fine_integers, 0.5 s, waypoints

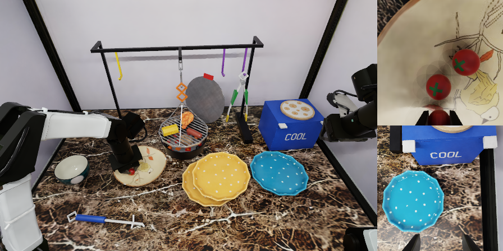R 268 -401 231, 49 0 -87, -1 -100 -1, 45. L 323 224 32, 14 -1 -99, 43 -90 7, 22. Camera -173 13 659, 76 -1 -65, -2 -100 -2
26771,-40050,23060,-30345,159,-8015,4547,32308,22383,3152,30139,6862,2059,2224

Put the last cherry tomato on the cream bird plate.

26768,-40050,23055,-30353,158,-7996,4598,32384,22312,2987,30152,6866,1970,3436
